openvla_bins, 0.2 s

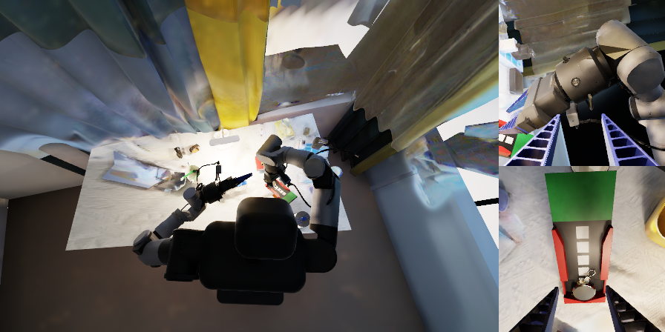R 145 88 1221, 27 60 75, -78 59 -19, 53. L 5 40 1065, 88 -48 3, -4 -13 -99, 50. Camera 1297, 1 -30 -95

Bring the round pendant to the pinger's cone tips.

120 121 137 134 123 130 129 128 128 128 128 128 128 125
